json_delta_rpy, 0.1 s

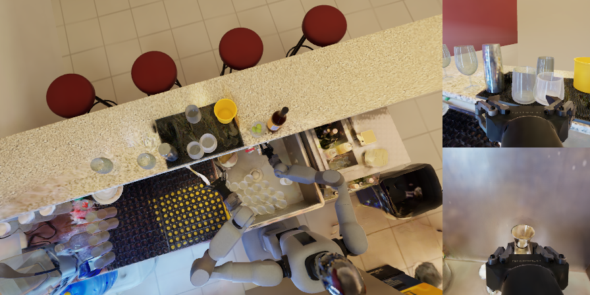R 704 -64 174, 86 9 -50, 10 -99 0, 31. L 570 377 720, 90 35 -25, 36 -93 -2, 99. Camera 449 338 1949, 17 -5 -98, -29 -96 0

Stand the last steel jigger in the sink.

{"right": {"position": {"x": 0.0, "y": -0.5, "z": -6.1}, "grip": 0.00}, "left": {"position": {"x": 1.7, "y": 2.6, "z": 2.4}, "grip": 0.98}}
